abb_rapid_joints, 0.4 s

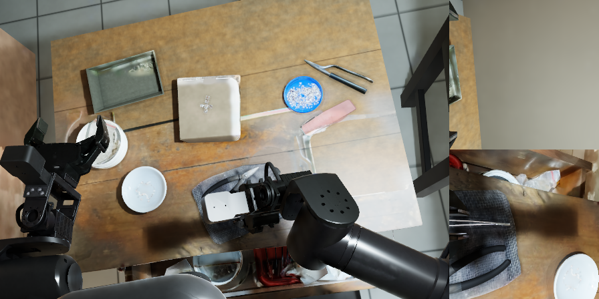R joints -3 -33 51 -121 27 47 61, 263 -19 28, -3 50 -87, 100 7 1, 20. L joints 22 9 5 -135 10 38 -6, 469 232 227, 96 -15 -25, -15 -99 1, 107. Camera 162 -133 991, 24 13 -96, -14 -98 -16
T_ROB_R: MoveAbsJ [-2.8,-32.9,51.0,-121.0,26.7,46.9,61.4], vmax, fine, tool0;
T_ROB_R: g_MoveTo 19.9;
T_ROB_L: MoveAbsJ [21.8,8.8,4.7,-134.7,9.8,38.2,-5.9], vmax, fine, tool0;
T_ROB_L: g_MoveTo 107.4;

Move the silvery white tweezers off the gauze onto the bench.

T_ROB_R: MoveAbsJ [-2.9,-32.9,51.1,-121.8,27.0,47.9,61.9], vmax, fine, tool0;
T_ROB_R: g_MoveTo 0.0;
